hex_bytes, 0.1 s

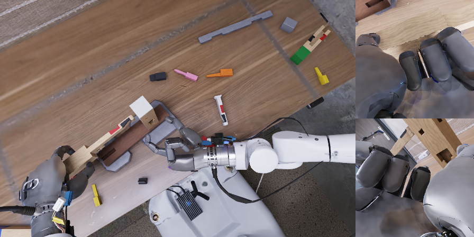R -55 637 112, -67 -4 74, 74 3 67, 62, tips -28 -128 240, -27 -197 240, -4 -138 138, 19 -142 130, 32 -145 124. L -244 580 16, 14 97 22, -85 0 53, 37, tips -50 144 230, -48 189 231, -18 138 131, 4 142 127, 22 145 123. Camera 768, 0 98 21, 100 0 0

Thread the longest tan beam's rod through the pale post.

80080080080080080053A8008008008008008008008008008008008008008008007DF7F3803800800800FFF800800800800800800800800800800800800800800800
